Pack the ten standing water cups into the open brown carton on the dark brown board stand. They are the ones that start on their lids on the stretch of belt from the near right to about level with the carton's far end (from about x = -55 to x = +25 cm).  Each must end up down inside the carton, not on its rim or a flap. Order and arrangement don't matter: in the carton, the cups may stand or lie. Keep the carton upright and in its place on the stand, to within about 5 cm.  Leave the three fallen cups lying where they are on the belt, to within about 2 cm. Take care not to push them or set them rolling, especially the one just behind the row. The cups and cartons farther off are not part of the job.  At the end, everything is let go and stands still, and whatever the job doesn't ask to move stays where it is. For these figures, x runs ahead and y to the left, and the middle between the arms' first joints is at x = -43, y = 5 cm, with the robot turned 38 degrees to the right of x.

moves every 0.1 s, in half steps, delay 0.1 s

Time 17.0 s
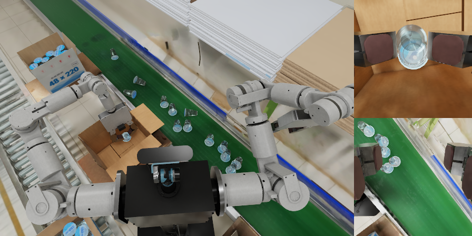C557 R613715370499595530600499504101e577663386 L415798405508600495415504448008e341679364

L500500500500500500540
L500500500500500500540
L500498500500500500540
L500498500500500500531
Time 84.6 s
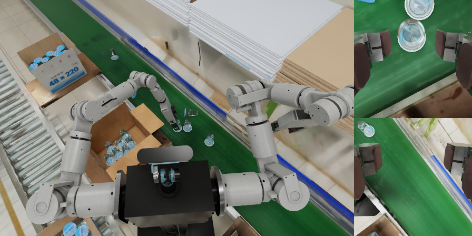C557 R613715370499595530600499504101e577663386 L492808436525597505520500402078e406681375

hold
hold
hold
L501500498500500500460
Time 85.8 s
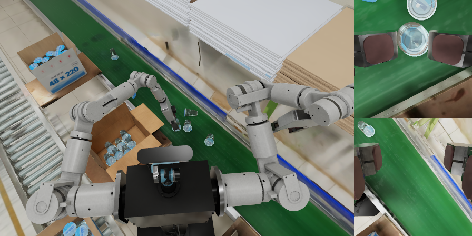C557 R613715370499595530600499504101e577663386 L492807437525597505521500402008e406680375

L466352515506502499495e457428488
L438232513511506498495e418370469
L412154494517508498495e399342441
L445290496514504498495e434404458
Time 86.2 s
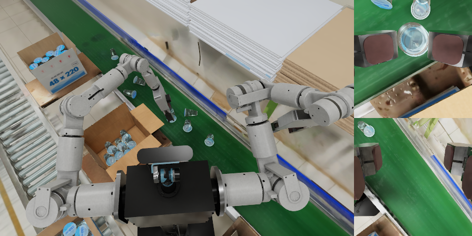C557 R613715370499595530600499504101e577663386 L482768436525596508517504401008e397665371

L442300477516504499495e437414447
L416260439518506503495e424400428
L437306460518504499495e439424439
L473420480508502499495e472470471
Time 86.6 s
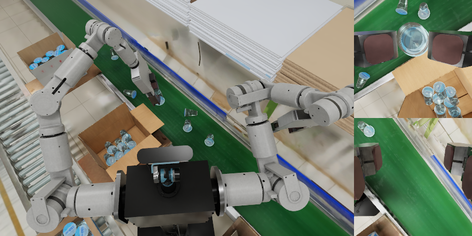C557 R613715370499595530600499504101e577663386 L468720429526595519513516402008e383644359

L497486498
hold
hold
hold
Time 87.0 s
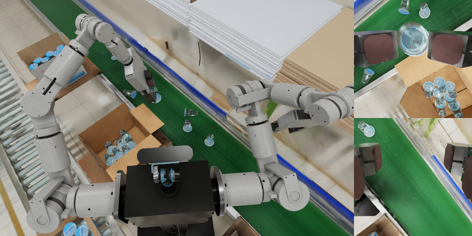C557 R613715370499595530600499504101e577663386 L465715428526594521513518402008e379642357

L486524485496506505495e495508506
L447590445485520516495e479528522
L399658391471540528495e458556539
L361690348459558534495e447580548
L336688322455568534495e438598549
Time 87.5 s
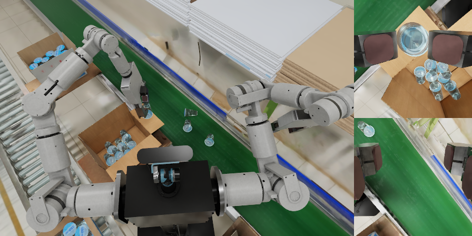C557 R613715370499595530600499504101e577663386 L450739411513599501489503401008e373650362

L332660318454568528495e433604539
L340624334458564523495e440598530
L374580375468552513495e452580517
L425544423480532507495e471550508
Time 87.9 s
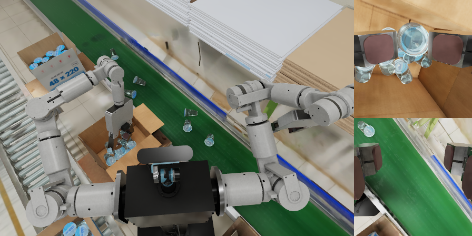C557 R613715370499595530600499504101e577663386 L415770375485594470446467423008e362669369

L472516471492510504495e490520503
L496504495
hold
hold
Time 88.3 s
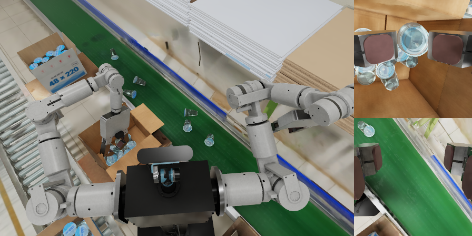C557 R613715370499595530600499504101e577663386 L408773368480592466440461430008e357676370

hold
L500516497500504493495e481518498
L504556491504510481495e437560490
L512592487511512468495e395608476
L521606486520512457495e370636450
L523592492527506458495e369636424
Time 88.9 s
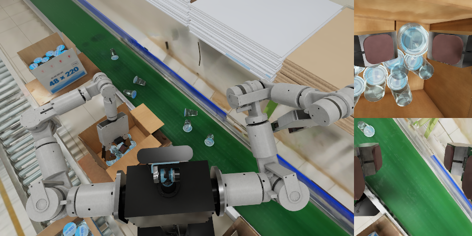C557 R613715370499595530600499504101e577663386 L411787368495596474429478433008e344689366

L519564502526502465495e394610418
L509536502517500480495e439566441
L501514496505498494495e478526476
hold
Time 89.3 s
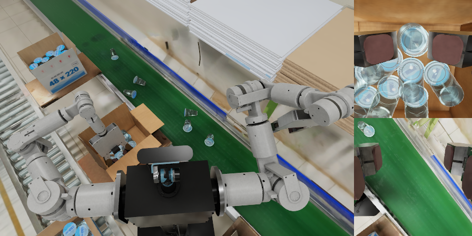C557 R613715370499595530600499504101e577663386 L413799368514598490426504433008e324709353

hold
hold
hold
L500500500500500500540
L500498500500500500540
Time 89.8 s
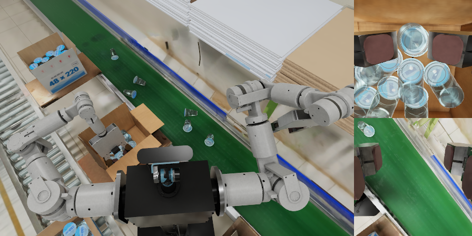C557 R613715370499595530600499504101e577663386 L414799368515598490426504433012e324710352

L500498500500500500540
L500498500500500500531
L500500500500500500521
L500500500500500500505e502512501
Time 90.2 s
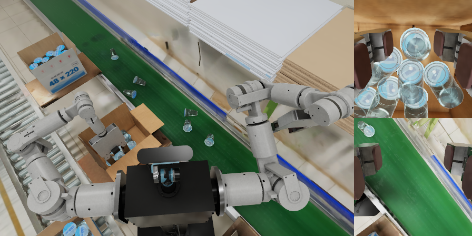C557 R613715370499595530600499504101e577663386 L414799368515598490426504433076e324710352

Le502512501
hold
hold
hold
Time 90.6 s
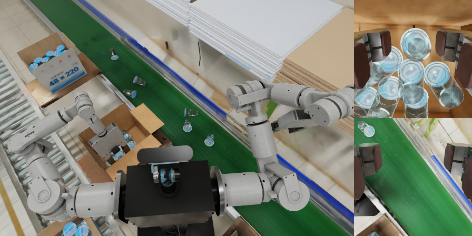C557 R613715370499595530600499504101e577663386 L414799368515598490426504433077e324711352

hold
hold
hold
L500494503e502494501
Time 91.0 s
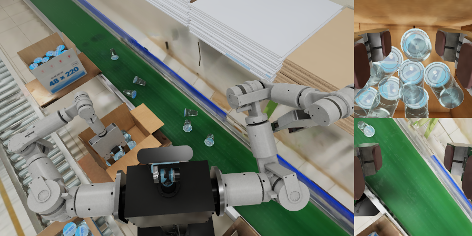C557 R613715370499595530600499504101e577663386 L414799368515598490426505433077e324710353

L501478506499502502500e506476509
L502458511499504504500e514450518
L504438518e519426522
L504418521499502504500e524406518
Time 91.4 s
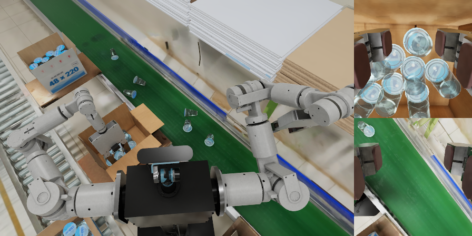C557 R613715370499595530600499504101e577663386 L414791370513598489425503433077e327700355

L504400525500500507500e532386517
L508388526500498507500e537374508
L510378527502496507500e538368493
L514372525505494504500e538368479
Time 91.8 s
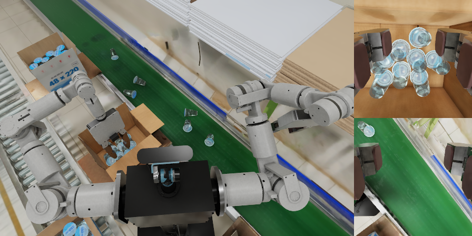C557 R613715370499595530600499504101e577663386 L416771373510599487426499433077e333680357

L519372522506492502500e538374466
L522376521509492502500e540382457
L522388514509492502500e536400455
L519404512508492499500e531420456
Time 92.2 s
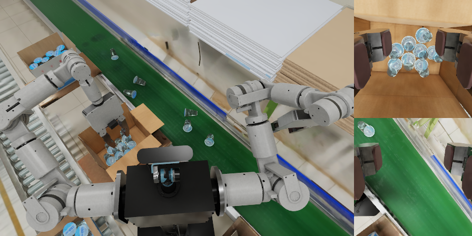C557 R613715370499595530600499504101e577663386 L421744377509599491430500429077e341655350

L517426508507496498500e520442463
L509458504e514466478
L503484502e506488492
hold
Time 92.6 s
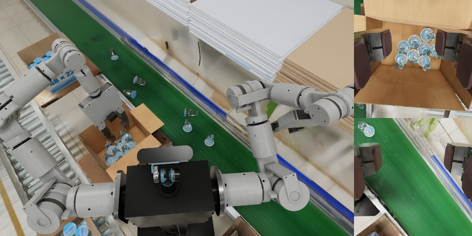C557 R613715370499595530600499504101e577663386 L423731378510599495432503427077e345643344

hold
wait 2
L511504506501496498500e503500502
L538514519498486496500e521500516
L571526536492474494500e548502533
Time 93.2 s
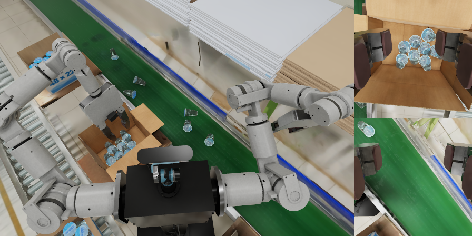C557 R613715370499595530600499504101e577663386 L425732379511599495434504425077e347643345

L599542555488462493500e571506549
L623558573488452493500e589512557
L639574587488446493500e604520561
L649588597490442493500e615530559
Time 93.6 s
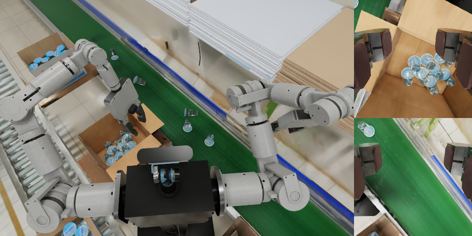C557 R613715370499595530600499504101e577663386 L449741393519598492461500408077e363645355

L652598607492438494500e622542554
L648602606495440494500e624550548
L642602604498444493500e620556537
L633596593500450493500e615558527
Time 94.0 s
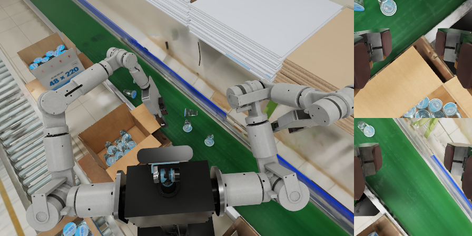C557 R613715370499595530600499504101e577663386 L482761416528596499507496400077e388654366

L617580578503456492500e598554516
L600562563503466492500e581548509
L577546541502476494500e565540504
L543526522502486497500e536522499
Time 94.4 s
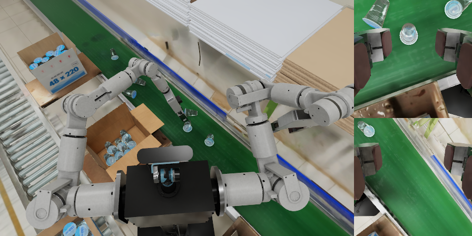C557 R613715370499595530600499504101e577663386 L505777433532594510537497407077e407664369

L516512505e514508501
L503504500
hold
hold
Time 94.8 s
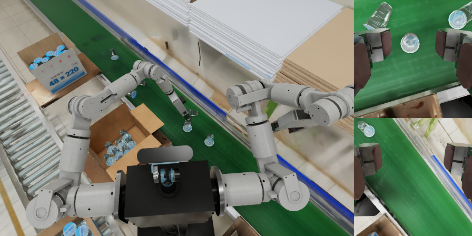C557 R613715370499595530600499504101e577663386 L509779435533594512541497409077e412668369

hold
L501562506498488506500e530532503
L506670509495470516500e584586501
L510686497497472518500e594596495
L506594492498490509500e548550493
L502520494
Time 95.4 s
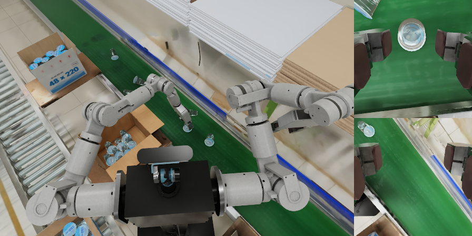C557 R613715370499595530600499504101e577663386 L511807434521597514555500417077e424680369

L499500504
hold
hold
hold
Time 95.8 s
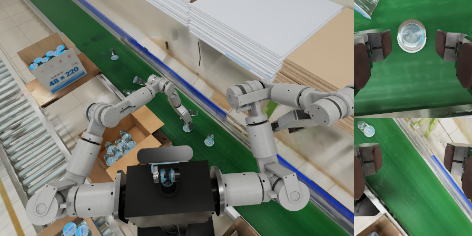C557 R613715370499595530600499504101e577663386 L511808435521597514556500417077e426681369

L500500500500500500460
L500500500500500500460
L500498500500500500468
L500498500500500500473
L500500500500500500486
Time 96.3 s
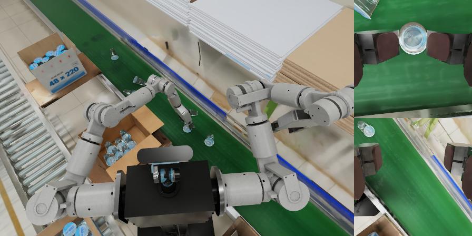C557 R613715370499595530600499504101e577663386 L511807435521597514556500417015e426681369

L500500500500500500495e505490496
L500500500500500500495e505490496
L498498503502500501495
hold
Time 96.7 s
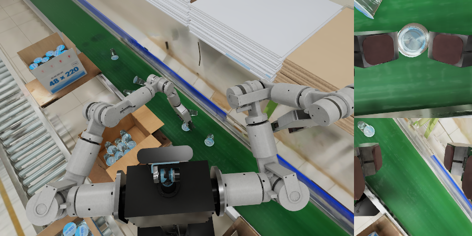C557 R613715370499595530600499504101e577663386 L510807436521597514556500417007e426680369

hold
L488486503500498500495e490484500
L456444512500496500495e464448501
L426390515498494499495e434408495
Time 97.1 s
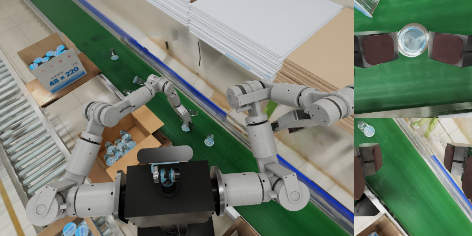C557 R613715370499595530600499504101e577663386 L508805435521597514556500417007e423676368

L407344510502494497495e409376481
L407318490504496495495e392358461
L419310464503498492495e392364441
L434326448506502492495e397382430
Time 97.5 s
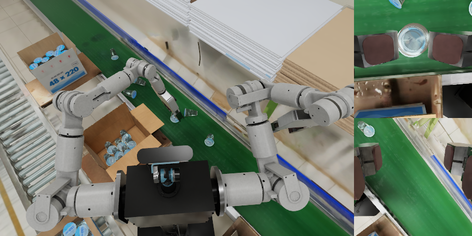C557 R613715370499595530600499504101e577663386 L490772434523596515559499419007e405653363

L452360447506504495495e419412434
L473414462e454450455
L491466488e482480481
L500494497
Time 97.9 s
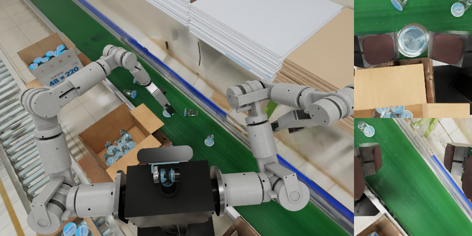C557 R613715370499595530600499504101e577663386 L481747426527595518558499418007e390636352

hold
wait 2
L481500498e486492492
L432500494500496503495e460478477
L377498480500492507495e431464458
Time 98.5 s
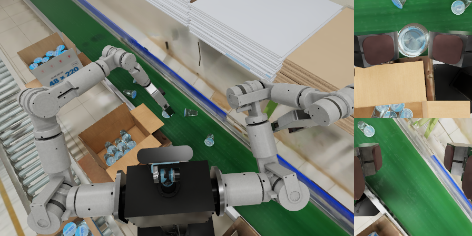C557 R613715370499595530600499504101e577663386 L478748424526595518558499419007e387635350

L346498459497490508495e410458440
L340500437495490506495e397462427
L357506415492492504495e396470422
L385508406491494498495e403480422
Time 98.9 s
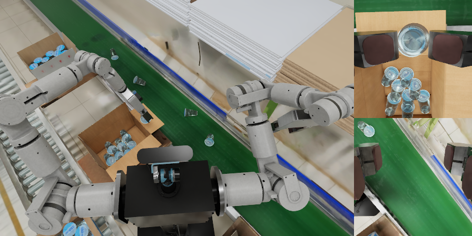C557 R613715370499595530600499504101e577663386 L442749411519597515564500423007e367627337

L424508418492496497495e422490434
L461504446e453496460
L488500479e480500483
L498498496
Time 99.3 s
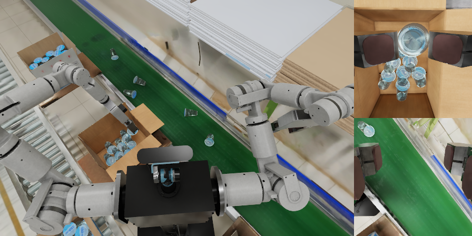C557 R613715370499595530600499504101e577663386 L432751398520597512564496424007e355625327

hold
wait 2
L503522510e503504512
L502574534502496501495e516516542
L502636551502494504495e533530575
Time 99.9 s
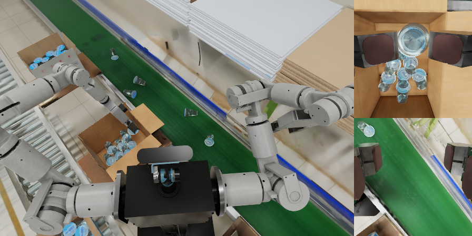C557 R613715370499595530600499504101e577663386 L432753402521597514565497424007e356627330

L501678548500496507495e547546598
L503684532e548556599
L508660513e540554583
L504604498499500502495e527536550
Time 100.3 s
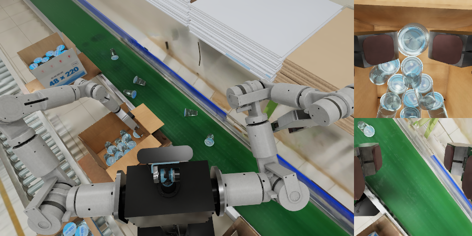C557 R613715370499595530600499504101e577663386 L433792412517597515568499427007e363635347

L499542492e510516520
L500508497
hold
hold
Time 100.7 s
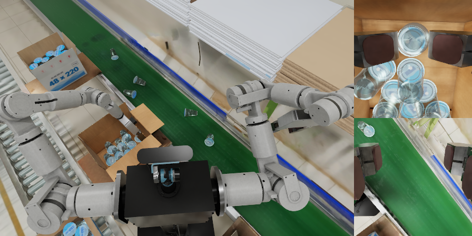C557 R613715370499595530600499504101e577663386 L433797411517598514567500426007e366639352

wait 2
L500500500500500500540
L500500500500500500540
L500500500500500500540e526484492
L500498500500500500532e533480490
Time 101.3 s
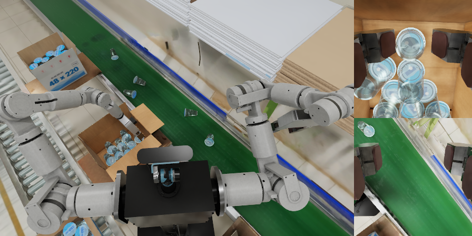C557 R613715370499595530600499504101e577663386 L434797411517597515567499426052e366638352

L496498499500500503522
L500500500502500501505
hold
hold
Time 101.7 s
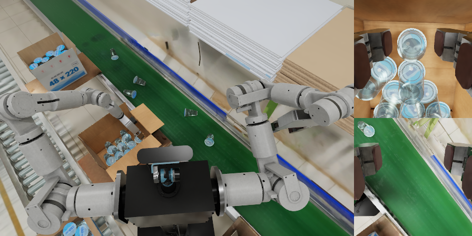C557 R613715370499595530600499504101e577663386 L433797411516598515567500426076e369636351

hold
hold
hold
L497484500e498494493
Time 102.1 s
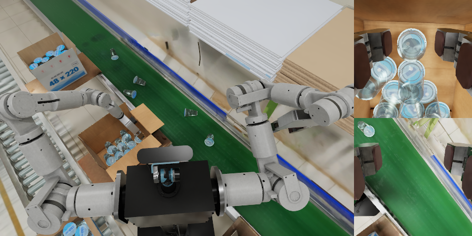C557 R613715370499595530600499504101e577663386 L433797411516598515568500426077e370635350

L495444496498500499500e488478473
L496396492e480460447
L495356484498502499500e475448424
L498334466500506497500e471448408
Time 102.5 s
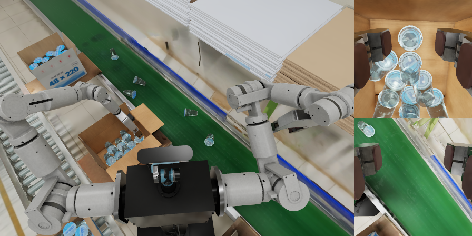C557 R613715370499595530600499504101e577663386 L432782408516598513567499426078e367630342

L499332452500506497500e469452402
L502346444500506497500e471462408
L501376448501506496500e476472422
L501426468502506497500e486484449
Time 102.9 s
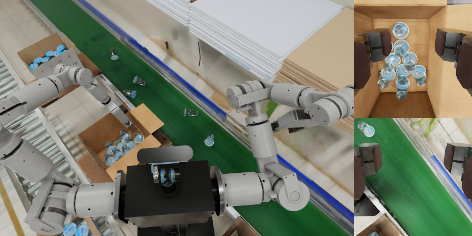C557 R613715370499595530600499504101e577663386 L432749397518598510564496423077e362621325

L501470488e496494479
L501494498
hold
hold
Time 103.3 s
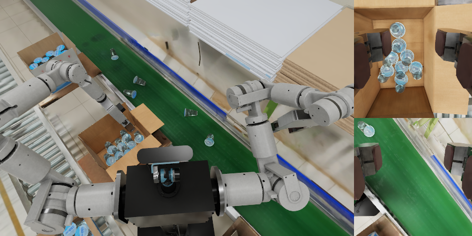C557 R613715370499595530600499504101e577663386 L432743394520598511562496422078e361619320

hold
L510504510e510500510
L538514539503508500500e534504538
L579530572506520499500e565514574
L625550589508530499500e593532603
L670574590508536496500e614554621
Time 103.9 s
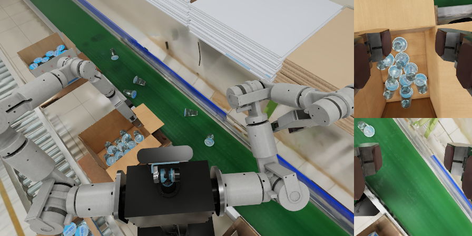C557 R613715370499595530600499504101e577663386 L444746405522597512553498416078e370623330

L715592574507542490500e628578626
L747604538506546485500e632600617
L766604500504546481500e629614597
L760592463502544477500e621620576
